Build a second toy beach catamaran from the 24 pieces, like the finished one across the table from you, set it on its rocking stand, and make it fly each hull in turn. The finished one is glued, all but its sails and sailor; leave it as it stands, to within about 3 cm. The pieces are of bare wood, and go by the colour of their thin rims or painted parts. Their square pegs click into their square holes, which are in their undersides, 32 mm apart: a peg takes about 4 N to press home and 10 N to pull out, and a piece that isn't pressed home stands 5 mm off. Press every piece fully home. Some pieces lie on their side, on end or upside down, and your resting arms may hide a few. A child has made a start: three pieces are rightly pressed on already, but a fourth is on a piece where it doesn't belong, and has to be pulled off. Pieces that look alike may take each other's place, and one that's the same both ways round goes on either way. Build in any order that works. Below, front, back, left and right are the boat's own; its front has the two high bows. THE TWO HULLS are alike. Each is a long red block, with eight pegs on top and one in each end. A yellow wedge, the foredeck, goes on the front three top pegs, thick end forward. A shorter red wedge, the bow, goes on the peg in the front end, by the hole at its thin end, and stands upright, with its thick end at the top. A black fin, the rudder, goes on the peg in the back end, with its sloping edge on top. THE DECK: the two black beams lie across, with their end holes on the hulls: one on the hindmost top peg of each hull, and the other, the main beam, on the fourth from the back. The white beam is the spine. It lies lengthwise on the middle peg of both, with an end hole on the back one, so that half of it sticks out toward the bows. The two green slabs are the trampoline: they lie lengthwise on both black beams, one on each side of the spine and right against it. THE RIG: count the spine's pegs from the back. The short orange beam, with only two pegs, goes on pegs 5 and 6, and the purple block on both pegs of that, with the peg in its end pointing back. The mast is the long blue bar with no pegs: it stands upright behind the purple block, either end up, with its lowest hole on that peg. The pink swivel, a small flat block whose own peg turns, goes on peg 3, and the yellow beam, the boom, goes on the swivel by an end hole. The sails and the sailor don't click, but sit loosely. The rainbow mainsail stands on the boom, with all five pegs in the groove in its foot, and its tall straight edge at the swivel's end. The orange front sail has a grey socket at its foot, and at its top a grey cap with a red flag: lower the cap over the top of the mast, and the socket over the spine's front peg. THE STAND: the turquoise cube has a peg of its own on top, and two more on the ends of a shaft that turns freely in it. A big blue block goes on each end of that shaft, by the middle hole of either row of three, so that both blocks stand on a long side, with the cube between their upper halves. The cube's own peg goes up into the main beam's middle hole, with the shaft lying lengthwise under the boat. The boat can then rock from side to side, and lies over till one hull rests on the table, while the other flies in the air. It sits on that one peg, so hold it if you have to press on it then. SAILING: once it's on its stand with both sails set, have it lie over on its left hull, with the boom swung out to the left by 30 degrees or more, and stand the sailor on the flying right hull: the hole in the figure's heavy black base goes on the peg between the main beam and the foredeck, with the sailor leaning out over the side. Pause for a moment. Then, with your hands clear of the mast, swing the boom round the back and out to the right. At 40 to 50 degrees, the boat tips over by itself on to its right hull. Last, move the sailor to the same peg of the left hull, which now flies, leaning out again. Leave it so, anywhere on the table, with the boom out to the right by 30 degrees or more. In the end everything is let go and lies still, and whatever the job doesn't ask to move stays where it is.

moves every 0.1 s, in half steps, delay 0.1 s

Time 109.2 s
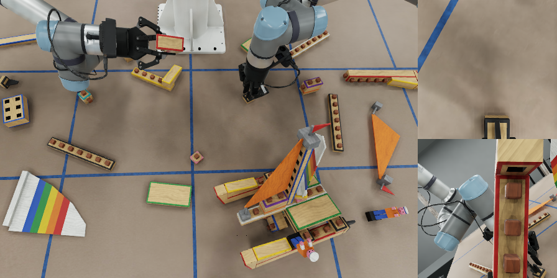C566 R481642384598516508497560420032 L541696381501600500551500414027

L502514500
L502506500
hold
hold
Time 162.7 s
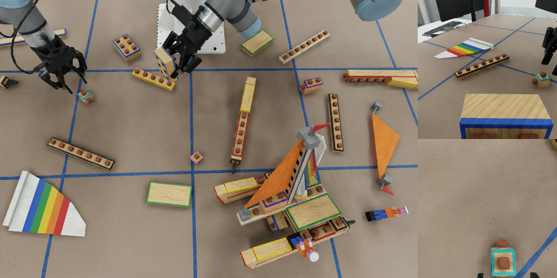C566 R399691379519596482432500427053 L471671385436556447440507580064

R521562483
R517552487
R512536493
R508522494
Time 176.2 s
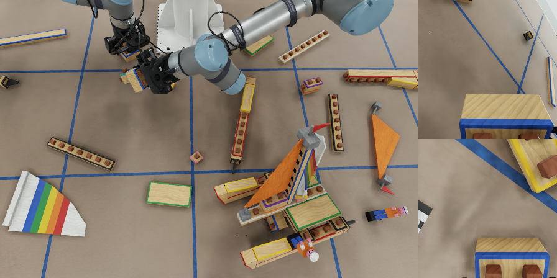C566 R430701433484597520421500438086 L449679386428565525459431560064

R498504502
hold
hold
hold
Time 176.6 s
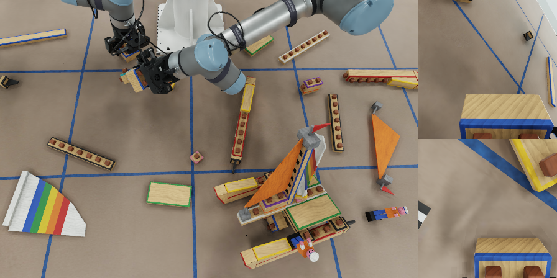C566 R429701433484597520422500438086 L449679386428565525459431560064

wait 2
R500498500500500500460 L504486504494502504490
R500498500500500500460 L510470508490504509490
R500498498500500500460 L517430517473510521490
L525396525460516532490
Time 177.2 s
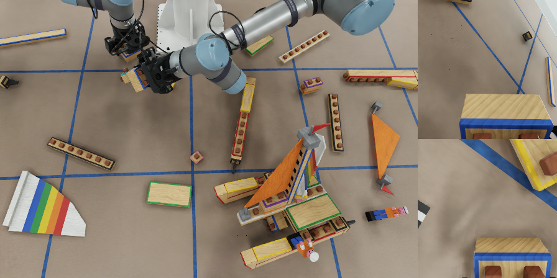C566 R429701433484597520422500438071 L450677386427564523461432562064

R500498500500500500460 L534376536446524541490
R502498500500500500460 L540366544438528549490
R502498500500500500460 L546390546431530555490
R502500498500500500460 L548416550427532556490
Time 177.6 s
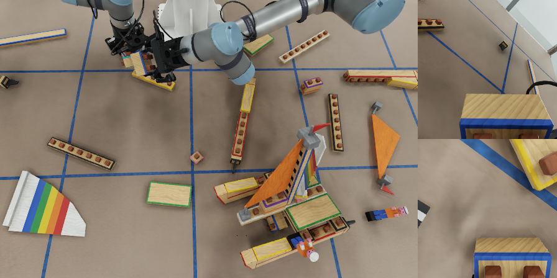C566 R429701433484597520422500438064 L455662390417553517482445582064

R502500498 L544448546433528553490
L542472544438526549490
R500484500 L532486536452520540490
R500468500 L525496527462516530490
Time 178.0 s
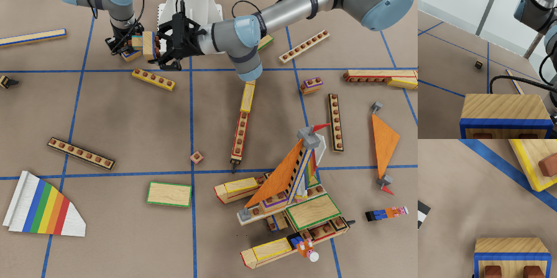C566 R429701433484597520422500438064 L460657395410540515500465594064

R498446500500498492490 L517502519475510519490
R496428500501496484490 L509502512485506511490
R490414494498492468490 L504502508492504506490
R489404489496488452490 L502502506
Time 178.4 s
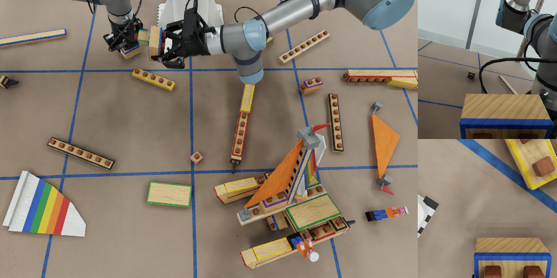C566 R429694433488597520422503437064 L462657397407534515506475597064

R483388471483478433490 L500500504
R480372453470470418490
R488360425454458410490
R497350404443450405490
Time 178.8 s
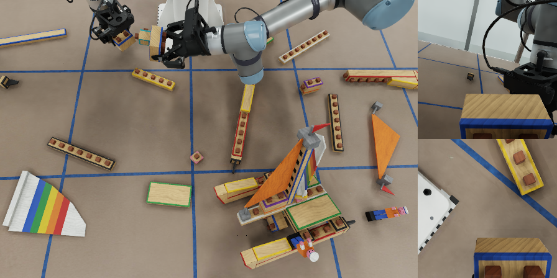C566 R427681428515598513432519429064 L462657397407534515506476597064

R523356391447454397490
R544364384457458394490
R560376383467464392490
R566388383473466393490
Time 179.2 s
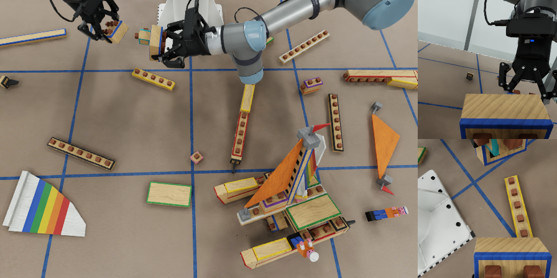C566 R432665415554584500458527414064 L462657397407534515507476597064

R562400389473466401490
R557408393471468406490
R554428411472472425490
R554444425475476441490
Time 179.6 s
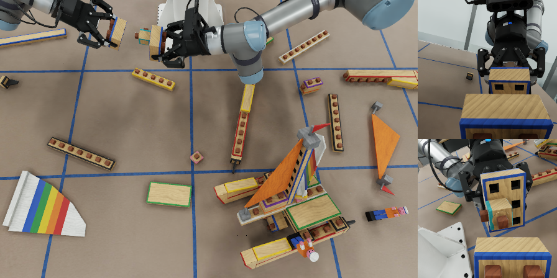C566 R440653402583555502482530406064 L462657397407534515507475597064

R549466448482484461490
R546482468487490477490
R531492483493494488490
R520498491496498494490
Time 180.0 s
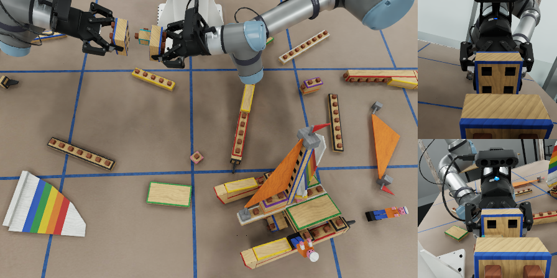C566 R446649396591542504493525403064 L462657397407534515507475597064

R510500496
R504502498
hold
hold
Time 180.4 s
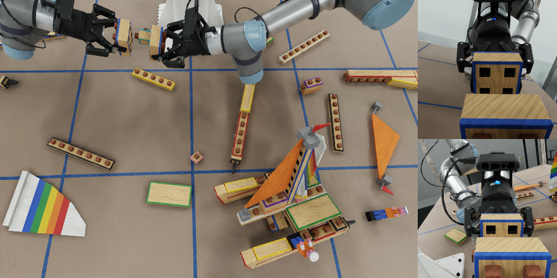C566 R447649395591540504493524403064 L462657397407534515507475597064

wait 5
R502500500
R504500500
R506500500
R508502500
R508502500
R508502500
R508502500
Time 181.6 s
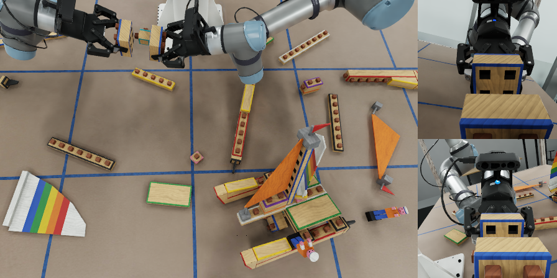C566 R448649395591540504493524403064 L462657397407534515507475597064

R506502500
R506502500
R506502500
R506502500
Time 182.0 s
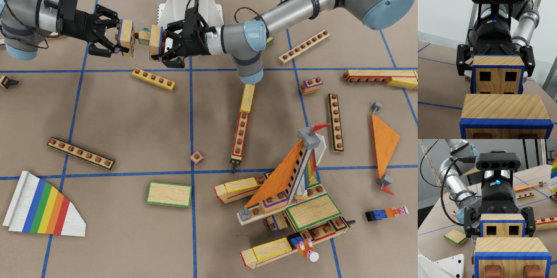C566 R449650396591540504493524403064 L462657397407534515507475597064

R506502498
R506502498
R506502498
R506502498
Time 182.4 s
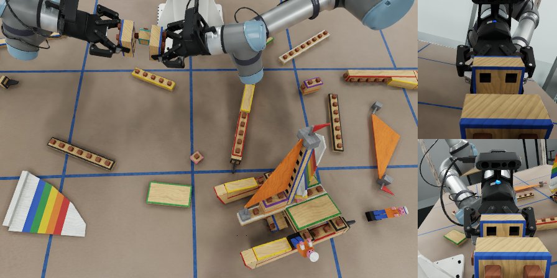C566 R449650396591540504493524403064 L462657397407534515507475597064

R506502498
R506502500
R508500500
R508500500
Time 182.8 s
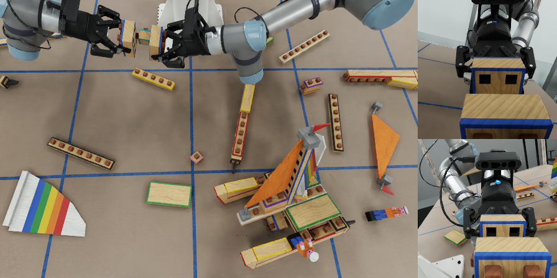C566 R450650395591540504493524403064 L462657397407534515507475597064

R508500500
R508500500
R508500498
R510500498
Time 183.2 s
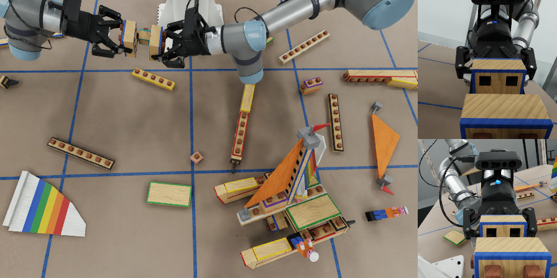C566 R451650396591540504493524403064 L462657397407534515507475597064

R508500498
R508500500
R508500500
R508500500
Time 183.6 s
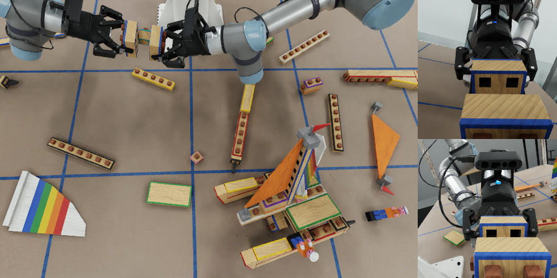C566 R452650395591540504493524403064 L462657397407534515507475597064

R508502500
R508502498
R500500500
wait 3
R498498500500500500518
R498498500500500500518
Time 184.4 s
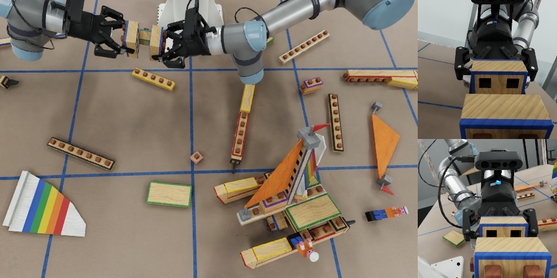C566 R452650395591540504493524403064 L462657397407534515507475597064

R498500500500500500518
R498500500500500500518
R484494499500500500515
R470486499
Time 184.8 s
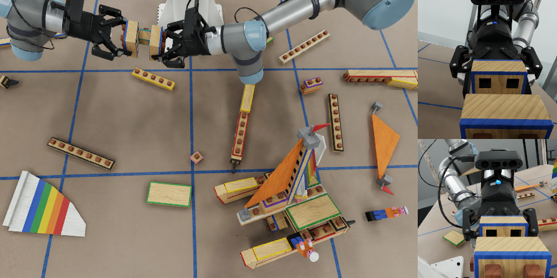C566 R452650396591540504493524403082 L462657397407534515507475597064

R452482494498496504500
R436480491494494508500
R437496477483480519500
R442514467474468531500
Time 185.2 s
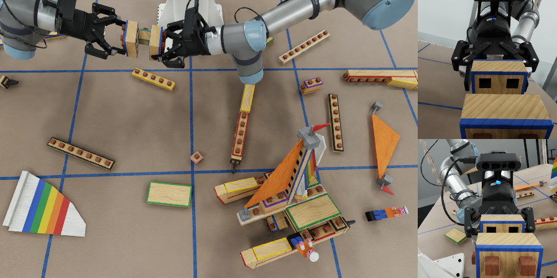C566 R446648395590542505495523403082 L462657397407534515507475597064

R454534456466458542500
R465550448459450550500
R476548451462452548500
R482546453466456544500
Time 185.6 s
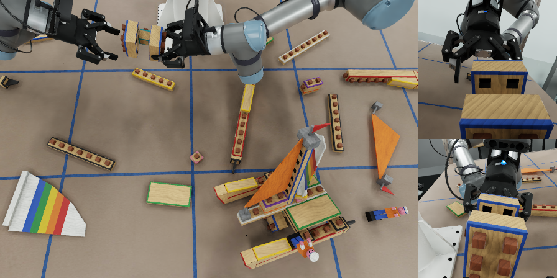C566 R441653390580559512509508401082 L462657397407534515507475597064

R488534465474466533500
R491526474481474525500
R495514484487484515500 L512502501510498494490
R498508490494490510500 L522504503519496489490
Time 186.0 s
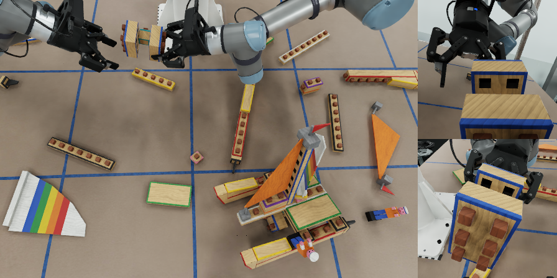C566 R439657386569571516522500403082 L462657397407534515506475597064

R500504494496494504500 L534502504527492483490
R502502496 L540500502533490480490
L540500502537488478490
L538498502539488476490
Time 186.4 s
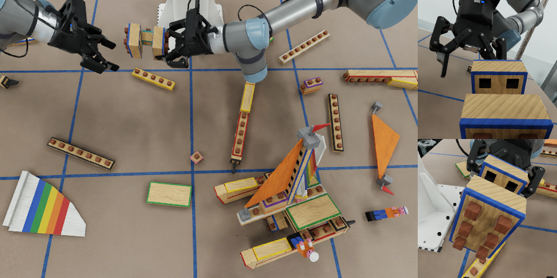C566 R439658385567573516525499403082 L466658398410540517500462592064

L532498500541486476490
L528496499543486476490
L522496499549482472490
L518496499554478471490
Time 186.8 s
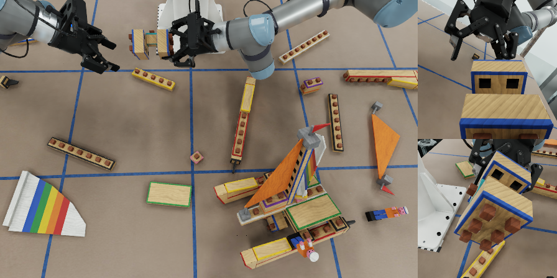C566 R439658385567573516525498403082 L469658398413546519490446584064

L510496498558476469490
L504498498560476469490
L500500498556476471490
L494500500553476475490
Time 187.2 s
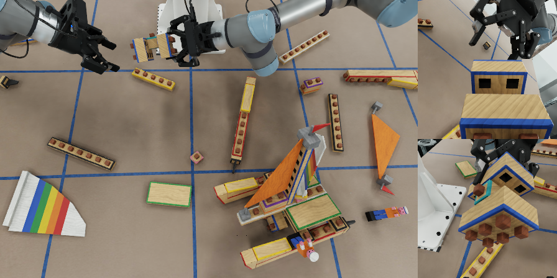C566 R439658385567573516525498403082 L470658398418552523474430567064

L492502500547478476490
L490504502545480480490
L490508502541482480490
L490512502541482482490
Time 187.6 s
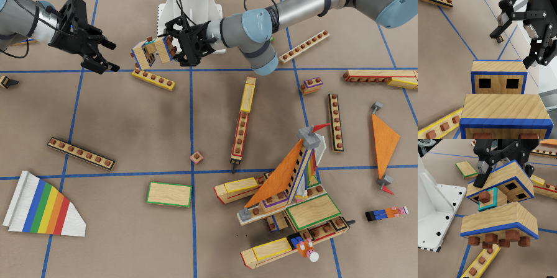C566 R439658385567573516525498403082 L469658399420554526464422551064

L490516502539482482490
L490516502537482482490
L488518501535484484490
L488518499535484484490
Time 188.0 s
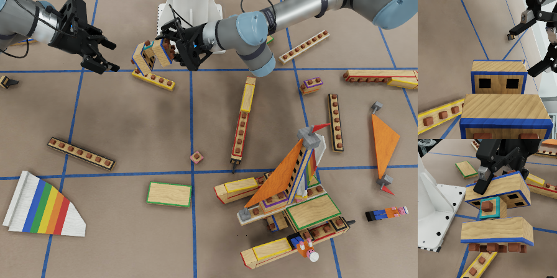C566 R439658385567573516525498403082 L468660399422556529454418535064

L484518497533484484490
L482516497533482484490
L476514493533482482490
L472512491533480482490
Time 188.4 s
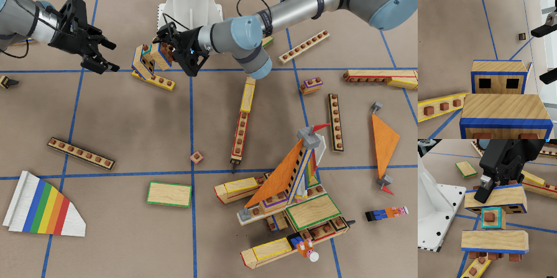C566 R439658385567573516525498403082 L466663399424557531447418520064

L465510488533480482490
L461508486533478482490
L451506482535476482490
L443504477537472480490
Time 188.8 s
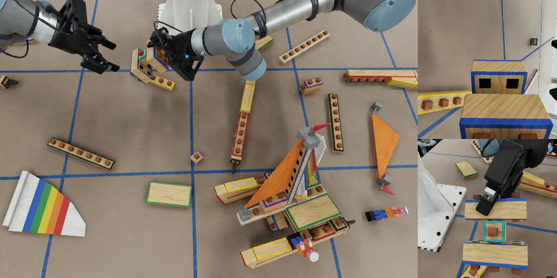C566 R439658385567573516525498403082 L461664398426558533439421502064

L447500477533476482490
L451498480529478485490
L467498484521484489490
L479498489512490495490
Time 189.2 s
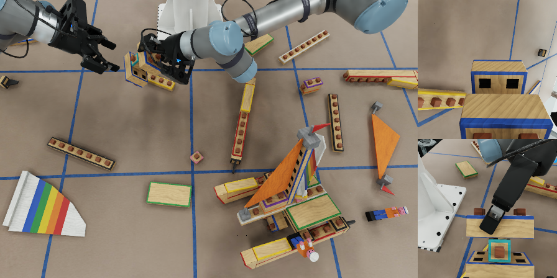C566 R439658385567573516525498403082 L455664396427559533434426487064

L488498493506494496490
L494498494
L498498496
L498498496
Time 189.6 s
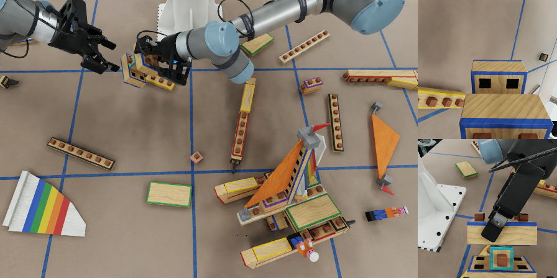C566 R439658385567573516525498403082 L454664395427559533433427484064

L500498496
hold
hold
hold
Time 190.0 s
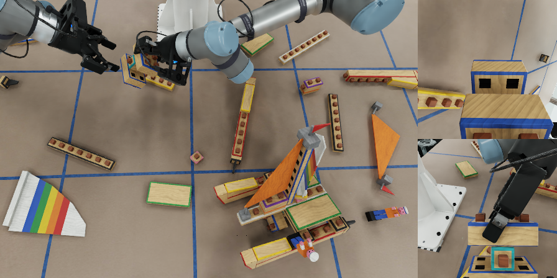C566 R439658385567573516525498403082 L454664395427560533433427483064

hold
hold
hold
R512506503500500502466
R524512505502502502466
